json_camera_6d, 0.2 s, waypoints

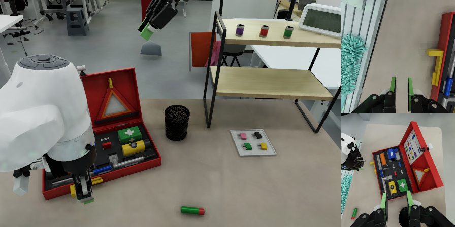R -63 -200 583, -63 69 36, -22 -60 77, 38. L -193 190 562, -3 79 62, -38 -58 72, 19. Camera 582, 3 -79 -61
{"right": {"position": [-0.063, -0.200, 0.583], "rotation": [-0.746, -0.408, -0.526, -0.216, -0.598, 0.772], "gripper": 0.038}, "left": {"position": [-0.193, 0.190, 0.562], "rotation": [-0.923, 0.213, -0.320, -0.383, -0.578, 0.720], "gripper": 0.019}}

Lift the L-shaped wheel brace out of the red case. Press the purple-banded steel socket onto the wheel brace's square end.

{"right": {"position": [-0.012, -0.239, 0.572], "rotation": [-0.767, -0.405, -0.498, -0.191, -0.597, 0.779], "gripper": 0.038}, "left": {"position": [-0.194, 0.190, 0.563], "rotation": [-0.923, 0.210, -0.323, -0.384, -0.572, 0.725], "gripper": 0.020}}
